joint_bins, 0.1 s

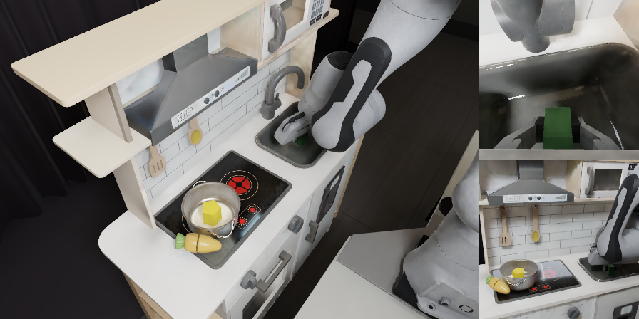R joints -19 16 1 -154 -10 187 50, 447 -126 304, 30 -7 -95, -23 -97 0, 26. Camera 116 538 953, 44 -53 -72, -77 -63 -1

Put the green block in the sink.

129 130 127 129 128 130 128 0
